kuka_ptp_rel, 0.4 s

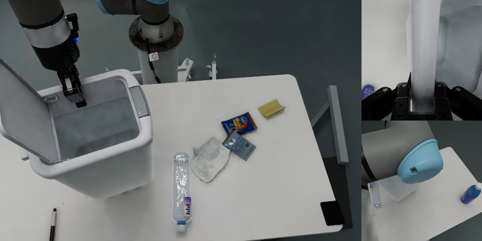R joints 111 -98 -74 -88 94 -110, 594 102 393, 14 12 -98, 74 65 19, 26. Camera 849 441 979, -43 -16 -89, -37 93 1

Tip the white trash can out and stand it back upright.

PTP_REL {A1 0.15, A2 -0.20, A3 0.35, A4 -0.37, A5 0.05, A6 -0.06}
GRIP(0.0)
